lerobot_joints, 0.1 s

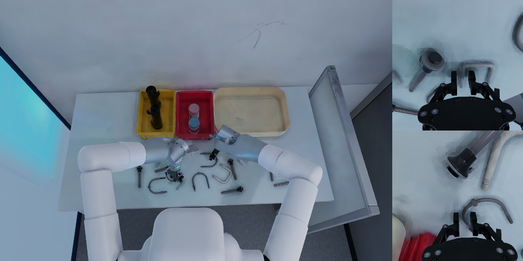R joints 87 25 -110 -75 -110 -55 -21, 486 -88 19, 8 16 -98, -89 46 0, 18. L joints -106 11 135 -87 -145 53 25, 371 90 18, -10 9 -99, -66 -75 0, 17. Camera 10 -15 1262, 43 1 -90, 1 -100 0
{"right_j1.pos": 87.0, "right_j2.pos": 25.3, "right_j3.pos": -110.5, "right_j4.pos": -75.1, "right_j5.pos": -110.2, "right_j6.pos": -55.1, "right_j7.pos": -20.9, "right_grip.pos": 25, "left_j1.pos": -106.0, "left_j2.pos": 10.8, "left_j3.pos": 134.8, "left_j4.pos": -87.1, "left_j5.pos": -144.6, "left_j6.pos": 53.4, "left_j7.pos": 25.3, "left_grip.pos": 25}

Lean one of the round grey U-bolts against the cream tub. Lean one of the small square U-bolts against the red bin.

{"right_j1.pos": 86.5, "right_j2.pos": 24.5, "right_j3.pos": -111.1, "right_j4.pos": -74.0, "right_j5.pos": -110.0, "right_j6.pos": -54.3, "right_j7.pos": -20.6, "right_grip.pos": 25, "left_j1.pos": -103.8, "left_j2.pos": 11.7, "left_j3.pos": 133.4, "left_j4.pos": -86.6, "left_j5.pos": -143.5, "left_j6.pos": 53.6, "left_j7.pos": 26.8, "left_grip.pos": 25}
